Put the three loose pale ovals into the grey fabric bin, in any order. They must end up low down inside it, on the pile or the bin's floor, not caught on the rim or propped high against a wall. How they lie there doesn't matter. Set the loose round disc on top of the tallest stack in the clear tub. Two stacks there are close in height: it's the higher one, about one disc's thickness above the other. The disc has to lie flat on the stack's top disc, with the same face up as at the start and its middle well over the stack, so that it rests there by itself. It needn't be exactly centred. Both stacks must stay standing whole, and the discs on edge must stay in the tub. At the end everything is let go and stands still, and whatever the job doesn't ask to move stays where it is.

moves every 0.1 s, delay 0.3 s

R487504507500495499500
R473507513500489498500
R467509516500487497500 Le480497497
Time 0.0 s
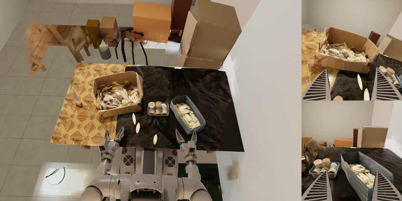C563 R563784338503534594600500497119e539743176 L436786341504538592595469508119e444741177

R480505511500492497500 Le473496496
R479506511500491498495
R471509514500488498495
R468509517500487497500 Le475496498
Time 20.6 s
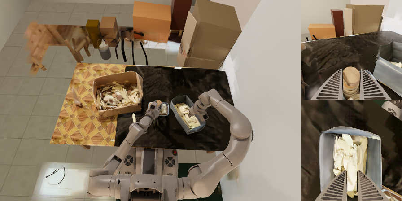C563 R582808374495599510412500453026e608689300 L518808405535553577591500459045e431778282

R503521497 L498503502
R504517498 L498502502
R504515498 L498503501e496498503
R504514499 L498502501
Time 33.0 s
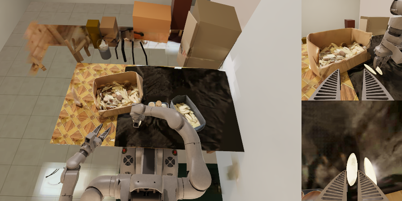C563 R477837377502599517401500513026e544719325 L418791347534544583593501462059e392733192

R501500500500500499495
R500500499500500500505
hold
hold
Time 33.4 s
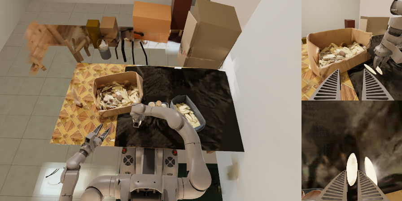C563 R477837377502599517401500513025e544719325 L418791347534544583593501462059e392733192

hold
hold
R504488500
R507475500500498500500
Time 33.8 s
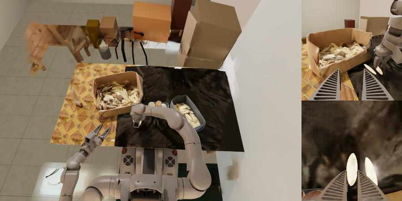C563 R477837377502599517401500513026e545718325 L418791347534544583593501462059e392733192

R518460505500495500500
R527452505500493500500
R535452506500493500500
R537454506500492500500
R536464507500493501500
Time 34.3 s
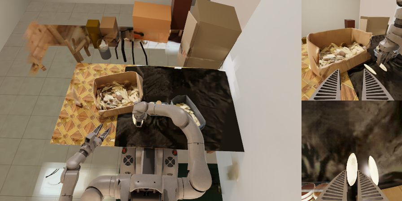C563 R483828375502599516400501507026e551710327 L418791347534544583593501462059e392733192

R534474506500494501500e534485495
R533479504500494500500e531491494
R519486502500497500500
R520488503500497500500
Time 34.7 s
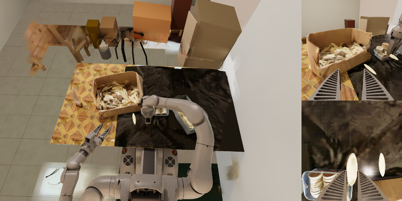C563 R497813376500599515400501497026e566697326 L418791347534544583593501462059e392733192

R527487503500495500500
R534486503500494500500
R521490503500496500500
R521491503500497500500
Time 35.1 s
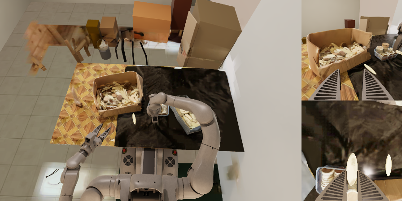C563 R508808376500599514400501490026e575694323 L418791347534544583593501462059e392733192

R529490503500495500500
R535488503500495500500e526501488
R521491502500497501500e517503492
R521494501499497501500
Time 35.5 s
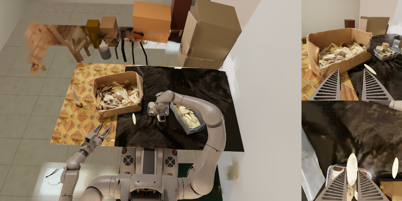C563 R519805376499599513401501484026e583692320 L418791347534544583593501462059e392733192

R529492501499495500500
R536489503500495500500
R522492503
R523493502500497500500
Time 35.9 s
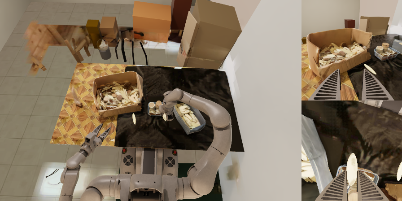C563 R529802375498599512403501477026e590692316 L418791347534544583593501462059e392733192

R530493502499495500500
R536491502499495500500
R522492503e511506493
R521493503500497500500e510507493
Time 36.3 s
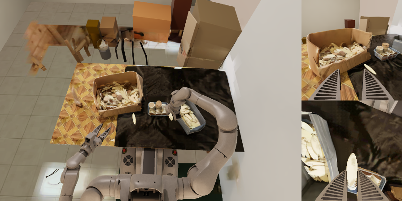C563 R541800375497599511404501471026e596692312 L418791347534544583593501462059e392733192

R532498502500496500500
R536497500499496500500
R522497499
R521499500499497501500
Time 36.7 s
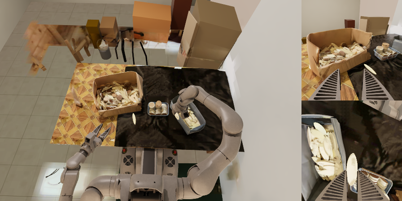C563 R552798376497599511406501465026e601693309 L418791347534544583593501462059e392733192

R530499502500495501500
R537501498499496500500e510500490
R522501498e505492494
R516504503500498500500
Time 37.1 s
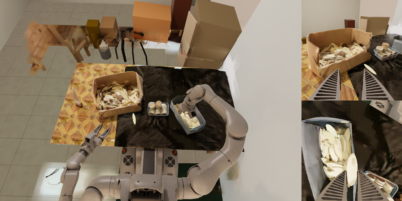C563 R563797376496599511409501459026e605695306 L418791347534544583593501462059e392733192

R521514506501496500500
R523520502500497501500
R512527500e503504496
R503533501e500504500
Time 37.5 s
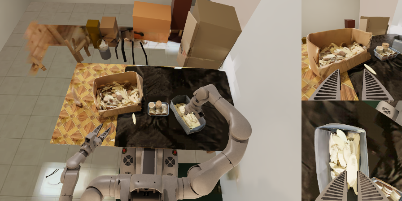C563 R575800375497600509411501455026e607696302 L418791347534544583593501462059e392733192

R498527508
R499520505
R501519501
R501518503
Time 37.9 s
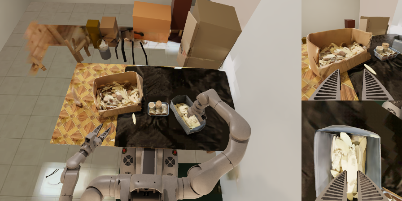C563 R580810374496600508411500453026e609699301 L418791347534544583593501462059e392733192

R501518502
R501515502
R501512502e497500503
R500509503e497499503
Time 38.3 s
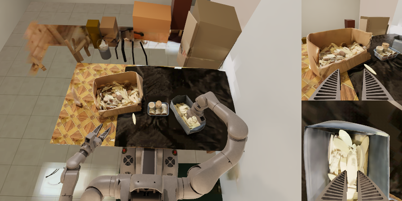C563 R580819374496600509412500453026e609703301 L418791347534544583593501462059e392733192

R497502507
R498503506
R499505504
R500505503
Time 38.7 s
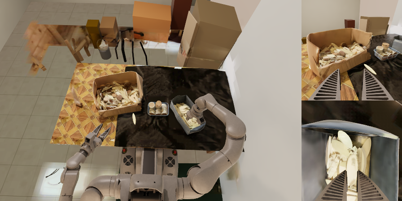C563 R581824374496600508412500453026e608704302 L418791347534544583593501462059e392733192

R500505503
R500503503
R500502503500500500514
R500500504500500500513
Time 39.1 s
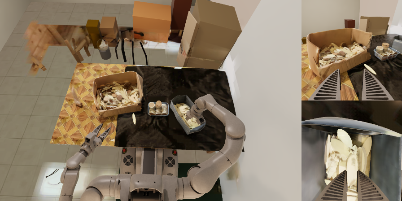C563 R581826374496600508412500453026e608704302 L418791347534544583593501462059e392733192

R500500503500500500508
R501500503
R501500502
hold
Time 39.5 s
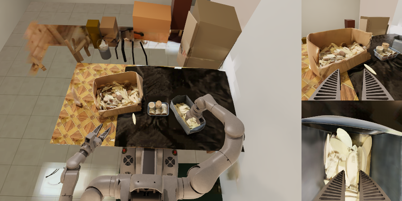C563 R580826375495600508412500453036e608705302 L418791347534544583593501462059e392733192

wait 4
R498476501
R497453501
R494440502
R493438502
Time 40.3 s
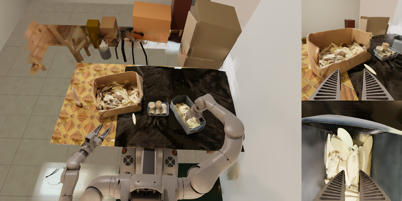C563 R581825375496600508412500453037e608704303 L418791347534544583593501462059e392733192

R478449502502501500508
R463459502502502500508
R462478501502501500513
R465491502502501500510e486482509
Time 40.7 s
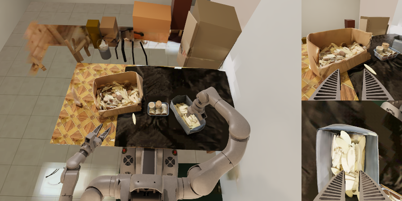C563 R577805375495600508411500454038e608695302 L418791347534544583593501462059e392733192

R464497503502502500505e485483510
R476494507
R477498504502500499508
R470502501501502500508
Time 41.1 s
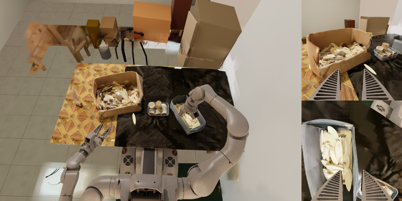C563 R562798375495599509410499457051e604689305 L418791347534544583593501462059e392733192

R464502501501502500505
R477503500
R477505500501501500500
R470506499
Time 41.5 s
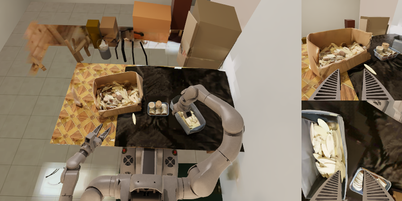C563 R550797377495599512409500460058e599686309 L418791347534544583593501462059e392733192

R465507499501502500500
R476504500
R475504500501501500500
R468506500501502500500
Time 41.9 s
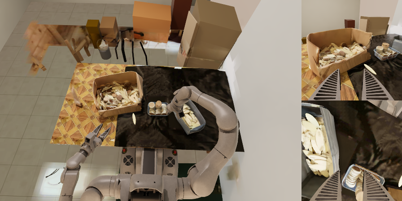C563 R539799377495599513408500462059e594685312 L418791347534544583593501462059e392733192

R463507500501502500500
R476505500e489508508
R476505501501501500500e489510507
R471508500501502501500
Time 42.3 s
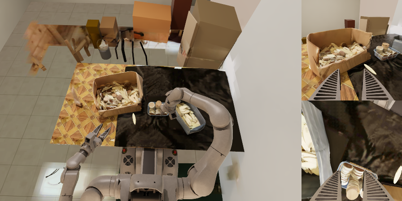C563 R528801378495599514406501465059e588686316 L418791347534544583593501462059e392733192

R464508500501502501500
R476505500
R476505500501502500500
R469506501501503500500
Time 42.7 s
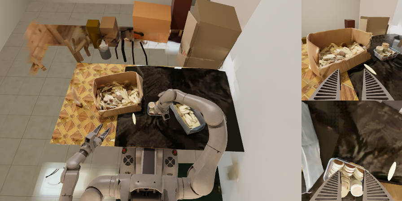C563 R516803378495599516406501467059e582689320 L418791347534544583593501462059e392733192

R463507500501502500500
R475505499
R476507499501502501500e485514505
R470510501501503501500e481518506
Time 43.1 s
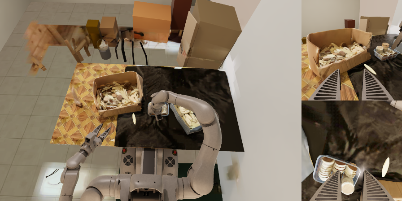C563 R505806379495598517405501470059e574691323 L418791347534544583593501462059e392733192

R466514498500503500500
R477509498
R477511498501501500500
R472515500501502501500
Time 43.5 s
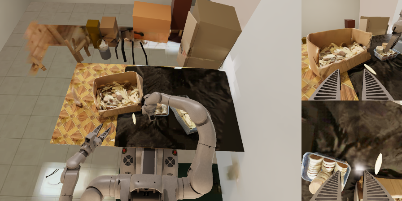C563 R494809380495598519404501472059e566696326 L418791347534544583593501462059e392733192

R467518498501503501500
R478512498
R480515497
R477521499500502500500
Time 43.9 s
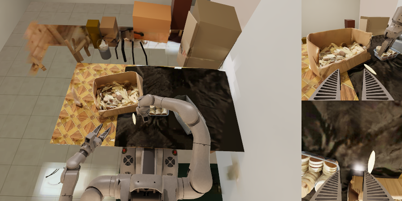C563 R483814381495598521403501475059e557701327 L418791347534544583593501462059e392733192

R474525498500503501500e476529496
R481518498e484523496
R487516497
R488514499501501500500
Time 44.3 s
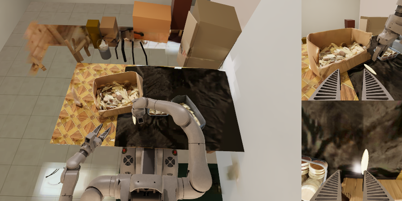C563 R474821381495598522403500478059e549708327 L418791347534544583593501462059e392733192

R488514498
R490512499
R493510499500501500500
R494508498
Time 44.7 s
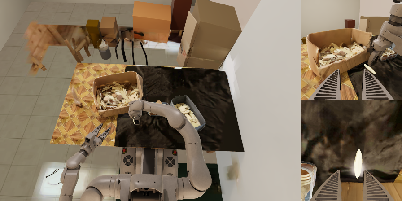C563 R468827381495597522402500479059e543716325 L418791347534544583593501462059e392733192

R496507499
R497506499e496512496
R497505498e497512496
R498507496499501499500
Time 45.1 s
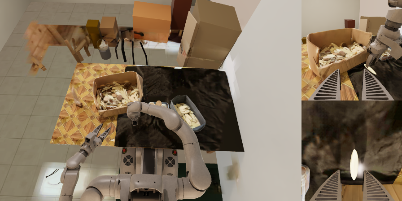C563 R465830381495597523402499481059e539719324 L418791347534544583593501462059e392733192

R498506498
R497503497
R499501498
hold
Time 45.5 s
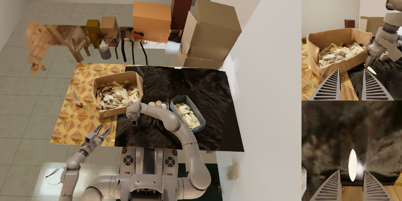C563 R464833382496597523402500482059e537723323 L418791347534544583593501462059e392733192

hold
hold
hold
hold
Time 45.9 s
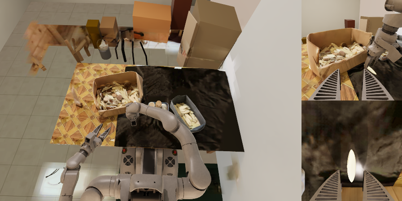C563 R463833382496597523402500482059e536724322 L418791347534544583593501462059e392733192

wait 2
R501503499501500500495
R501505499501500500495
R502506501
R503507501
R502506501
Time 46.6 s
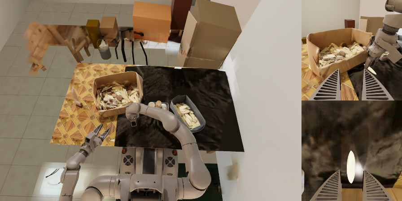C563 R463834381496597523402500481056e536724322 L418791347534544583593501462059e392733192

R501505501
R500505502
R500504502500501501495e502509498
R500502501500500501495e502507499
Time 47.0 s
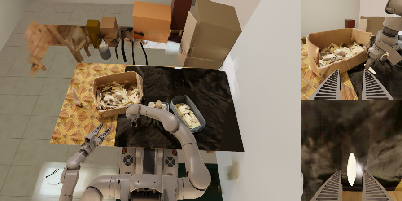C563 R464836380496597523402501481054e536725322 L418791347534544583593501462059e392733192

R503503498499500500490
R502502499500500500490
R501501500500500500490
R501501501500501500490
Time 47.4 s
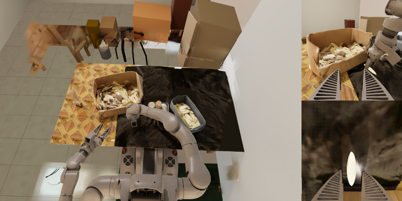C563 R463837381495597524402500481047e537727322 L418791347534544583593501462059e392733192

R501500501500501500490
R500500499500500500490
R500500500500500500490
R500500501500500500490
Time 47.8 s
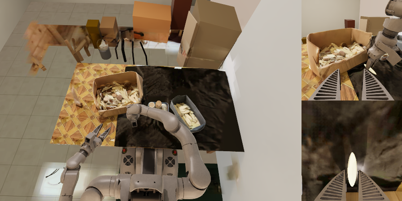C563 R464837381495597523402500481029e537727322 L418791347534544583593501462059e392733192

R500500501500500500490
R500500499500500500495
R500500499500500500495
R500500500500500500495
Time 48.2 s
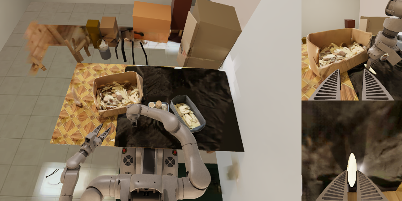C563 R464837381495597524402500481021e537727322 L418791347534544583593501462059e392733192

R501500501500500500505
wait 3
R504487500
R509474500
R520459503500498500500
R530452504500497500500
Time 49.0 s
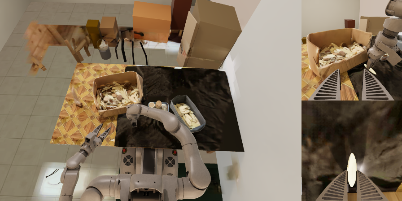C563 R464837380495597523402500481021e538726322 L418791347534544583593501462059e392733192

R538451505500496500500
R540453503500496500500
R545459503500496499500
R549464503500496499500
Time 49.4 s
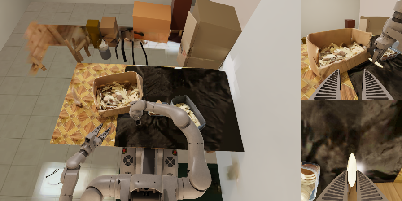C563 R473822379495597522402500478021e550715326 L418791347534544583593501462059e392733192

R545474502500497500500e542485494
R539483501500497500500e536492493
R536487500
R523490501500498500500
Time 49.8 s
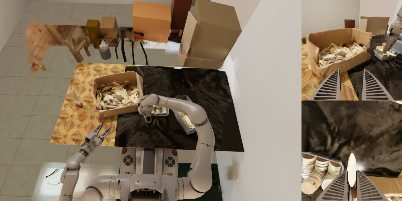C563 R491808379494598521404500473021e567704326 L418791347534544583593501462059e392733192

R524492501
R532493500500497500500
R537492500500497499500
R524495500
